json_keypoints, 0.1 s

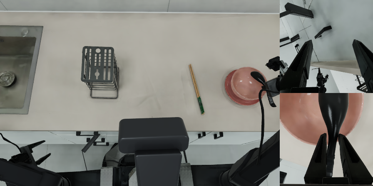R 321 -475 128, 33 11 -94, 36 -93 2, 13. L 136 435 -82, 53 -61 -59, 85 36 39, 56. Camera 28 32 939, 33 -2 -94, -3 -100 1
{"right": {"points": [281.8, -488.5, 240.7, 315.1, -459.8, 127.8, 327.2, -490.9, 128.4]}, "left": {"points": [72.6, 508.4, -10.8, 168.0, 448.6, -66.9, 103.8, 421.7, -96.4]}}

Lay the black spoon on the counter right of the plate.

{"right": {"points": [289.3, -551.5, 226.3, 327.7, -534.2, 113.5, 331.8, -553.8, 113.6]}, "left": {"points": [72.6, 508.6, -10.6, 168.1, 448.8, -66.7, 103.9, 421.9, -96.3]}}
